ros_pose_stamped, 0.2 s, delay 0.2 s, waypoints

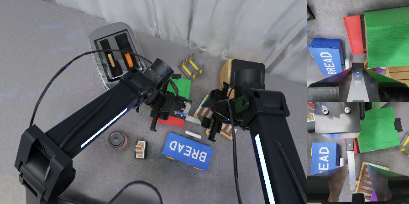R 416 -108 175, 4 39 -92, 100 -7 1, 39. L 400 -9 129, -1 -47 -88, 100 -1 0, 20. Camera 245 5 797, 25 7 -97, 27 -96 0
right_pose: {position: {x: 0.4157, y: -0.1080, z: 0.1750}, orientation: {x: -0.717, y: -0.669, z: -0.148, w: 0.131}}
right_gripper: {position: 0.0395}
left_pose: {position: {x: 0.4001, y: -0.0086, z: 0.1289}, orientation: {x: 0.691, y: 0.681, z: -0.172, w: 0.169}}
left_gripper: {position: 0.0198}

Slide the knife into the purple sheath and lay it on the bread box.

right_pose: {position: {x: 0.4239, y: -0.1368, z: 0.2350}, orientation: {x: -0.714, y: -0.672, z: -0.140, w: 0.137}}
right_gripper: {position: 0.0400}
left_pose: {position: {x: 0.4089, y: -0.0103, z: 0.1629}, orientation: {x: 0.690, y: 0.656, z: -0.231, w: 0.199}}
left_gripper: {position: 0.0000}
